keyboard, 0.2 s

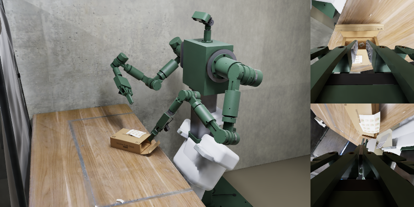R -151 660 1842, 38 47 -79, 65 47 60, 0. L -21 807 1628, -49 84 24, -46 -1 -89, 22. Camera 897, 0 34 94, 100 0 0

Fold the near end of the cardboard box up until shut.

R> f1 L> d1 f1
